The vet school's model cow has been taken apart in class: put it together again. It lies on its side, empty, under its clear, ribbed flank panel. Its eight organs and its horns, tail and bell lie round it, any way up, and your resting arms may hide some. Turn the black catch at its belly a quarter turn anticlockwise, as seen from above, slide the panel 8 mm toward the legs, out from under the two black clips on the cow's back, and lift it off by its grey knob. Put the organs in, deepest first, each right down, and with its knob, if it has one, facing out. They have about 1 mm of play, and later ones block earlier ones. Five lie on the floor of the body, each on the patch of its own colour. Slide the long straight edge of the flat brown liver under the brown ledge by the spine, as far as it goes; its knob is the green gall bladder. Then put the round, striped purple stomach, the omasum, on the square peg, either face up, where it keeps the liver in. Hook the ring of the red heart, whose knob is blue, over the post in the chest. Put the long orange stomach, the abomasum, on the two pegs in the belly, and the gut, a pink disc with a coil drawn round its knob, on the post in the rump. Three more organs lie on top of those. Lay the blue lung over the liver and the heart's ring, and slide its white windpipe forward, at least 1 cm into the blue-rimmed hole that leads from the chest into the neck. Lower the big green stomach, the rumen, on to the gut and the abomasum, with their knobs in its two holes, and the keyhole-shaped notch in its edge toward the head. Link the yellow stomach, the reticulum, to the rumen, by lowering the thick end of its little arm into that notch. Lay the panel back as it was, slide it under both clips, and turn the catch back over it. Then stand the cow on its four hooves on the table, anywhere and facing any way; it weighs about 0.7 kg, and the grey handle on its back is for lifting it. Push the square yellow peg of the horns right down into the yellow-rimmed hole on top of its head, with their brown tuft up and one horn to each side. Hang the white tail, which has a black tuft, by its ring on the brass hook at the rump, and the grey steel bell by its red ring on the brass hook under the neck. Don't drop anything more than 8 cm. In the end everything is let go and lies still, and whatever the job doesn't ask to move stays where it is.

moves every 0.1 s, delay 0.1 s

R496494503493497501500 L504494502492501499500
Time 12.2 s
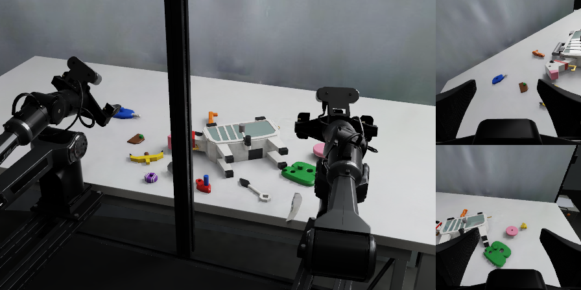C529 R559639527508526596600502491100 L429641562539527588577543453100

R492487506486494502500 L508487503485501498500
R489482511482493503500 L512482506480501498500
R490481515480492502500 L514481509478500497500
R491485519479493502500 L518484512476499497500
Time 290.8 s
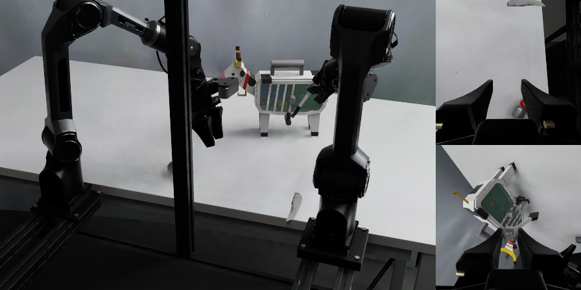C529 R558642577458563565453546425025 L495664546532592476461489408046

R538500513503502488490 L479512494506509509500
R543501515504501486490 L476513493507511511500
R543501521505498483490 L473514495509513512500
R541501527505495480490 L470514496510515513500
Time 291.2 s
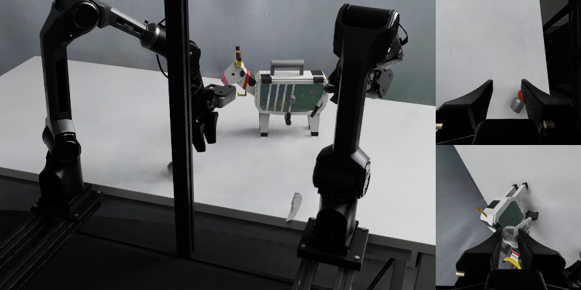C529 R569643581466566567458553426025 L490667544522595479453492412046

R529500521504496484490 L476511497508512510500
R523500523504494484490 L476510499509512511500
R521500528504491482490 L474510500511514512500
R520500534505489480490 L472509502512516512500
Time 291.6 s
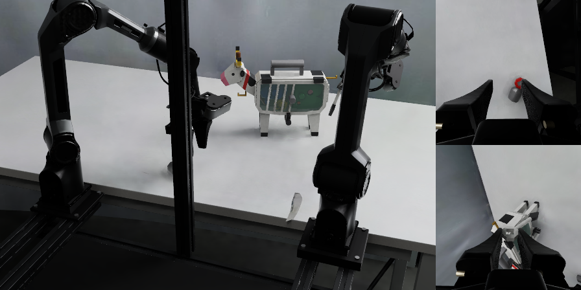C529 R578645588473568568473562427025 L483669543510599487442495419046

R516500533505489481490 L473508504512515512500
R511500526504492484490 L478506504510512510500
R502499518503494489490 L481505505509511509500
R495498512503496492490 L483504505509510508500
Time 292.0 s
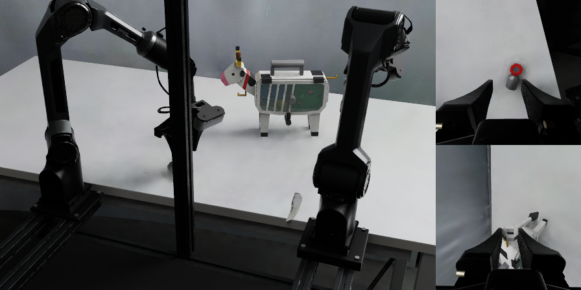C529 R582646597477570568492568427025 L477671544499600498430498428046

R491497510502497494490 L484504505508509507500
R492497509502498495490 L486503504507508506500
R495497507502499496490 L488503503505506505500
R500497505502500497490 L488502504506507506500
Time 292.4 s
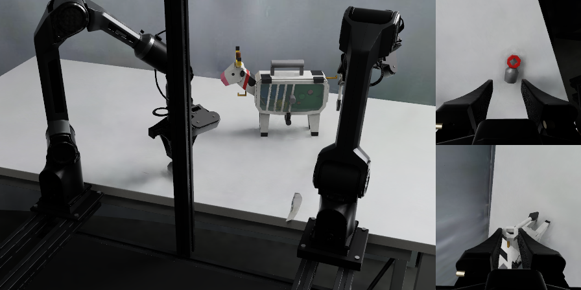C529 R578646600478570568499570428025 L474671546494600506424499435046

R502497503 L487502505507508506500
R503497502 L487502506508509507500
R502497502 L487502506508509507500
R502498502 L489502504506507505500
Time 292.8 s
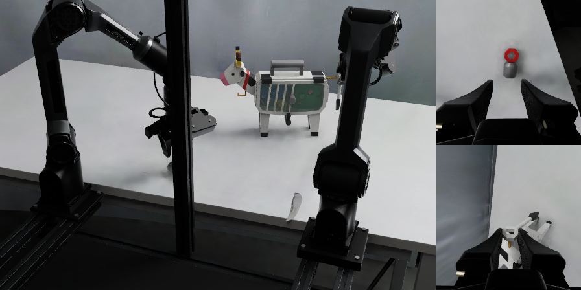C529 R578646601479570569500570429025 L472671547491599513419500441046

R502498502 L491502503503504504500
R501498501 L493502501502502503500
R501498501 L494502501501502503500
R500498501 L494502501501501503500
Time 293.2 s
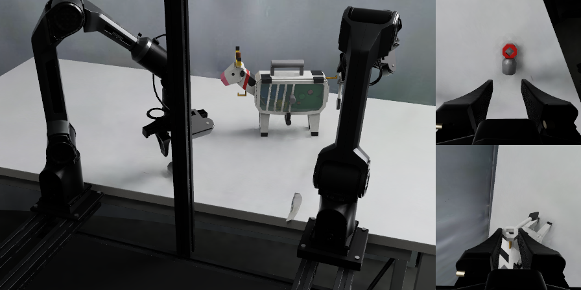C529 R579646601480570569500570429025 L471671548489598516417500444046

R500498501 L494502501501501503500
L495502500
L497502500
hold
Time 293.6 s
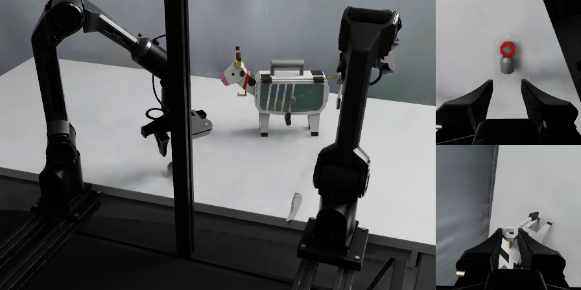C529 R578646601480570569501570429025 L469671548488598517417499444046

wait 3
R498500500
R497500500
R496500500
R496501499
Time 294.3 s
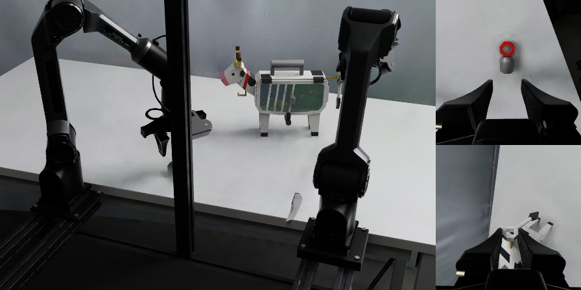C529 R578646601480569569501571429025 L469671548487598517417499444046

R495501499
R493501498
R491501497
R492501497
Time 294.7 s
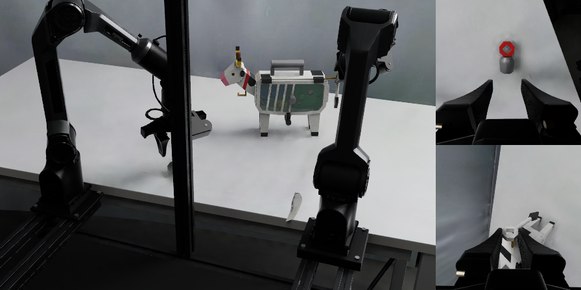C529 R577646602480569570502571430025 L469671548487598517417499444046

R493501496
R493501496
R493502496
R493502496
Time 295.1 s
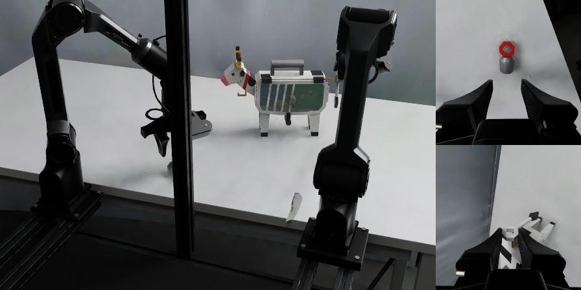C529 R577645602482569570501571430025 L469671548487598517417499444046

R493502496
R493501496
R494501497
R495501498
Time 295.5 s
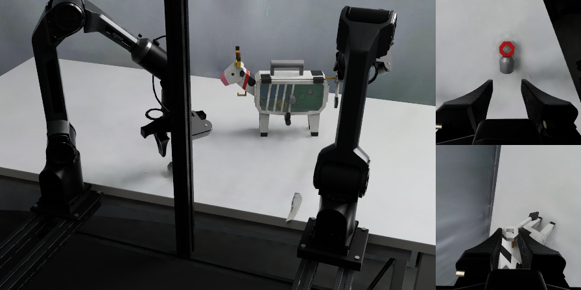C529 R577645602482569570501571430025 L469671548487598517417499444046

R496502499
R496502499
R497502499
R497501500
R497501500
R498501500
R498501500
hold
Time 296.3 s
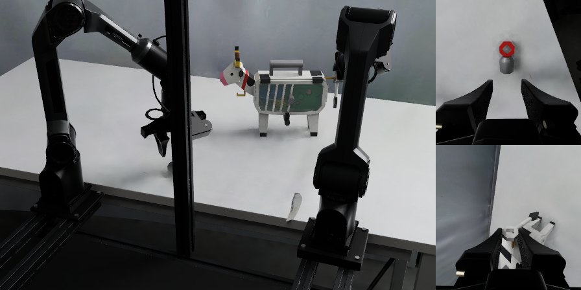C529 R576645601482569570501571430025 L469671548487598517417499444046

hold
R502501499
R505501499
R508500499
R511500499
R512500500
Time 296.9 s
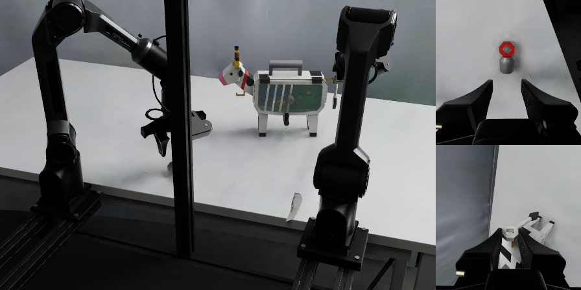C529 R576646601480569569501571429025 L469671548487598517417499444046

R512499502
R512499503
R512499503
R512498503501502498490
